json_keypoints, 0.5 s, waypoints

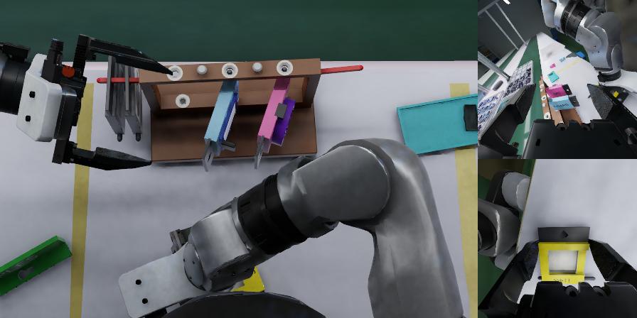R 125 64 15, -10 21 -97, 93 36 -2, 72. L 265 92 222, -15 -95 -26, -88 25 -41, 82. Camera 87 5 847, 22 1 -98, 0 -100 -1
{"right": {"points": [137.8, 38.5, 131.5, 82.4, 47.5, 15.9, 168.2, 80.5, 13.9]}, "left": {"points": [283.5, 206.6, 252.6, 220.6, 104.9, 200.9, 309.9, 79.5, 242.2]}}

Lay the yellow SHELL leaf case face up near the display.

{"right": {"points": [138.7, 40.7, 132.3, 104.5, 59.1, 16.0, 151.7, 77.0, 15.9]}, "left": {"points": [283.5, 206.5, 252.8, 220.3, 104.8, 200.9, 310.1, 79.2, 242.5]}}
